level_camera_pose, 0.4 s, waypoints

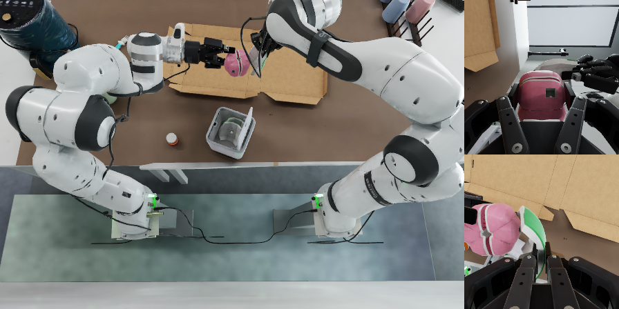R 107 832 580, -16 99 -4, 97 16 16, 11. L 1 882 602, 99 6 -8, 6 -100 0, 64. Camera 1131, 0 96 27, 100 0 0
R527708395484599496597516516011 L500721401599506492506400500064

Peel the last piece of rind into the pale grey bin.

R528702377497600498587504548000 L499722398600503492505404527024
